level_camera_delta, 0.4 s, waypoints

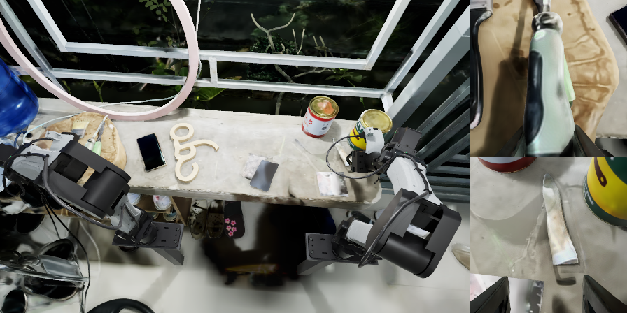R 406 748 433, -11 80 59, 99 5 11, 52. L -487 722 399, 3 79 61, 100 1 -5, 31. Camera 845, 0 86 51, 100 0 0

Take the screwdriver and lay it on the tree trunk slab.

R528520494510476497501 L458502510507500496487
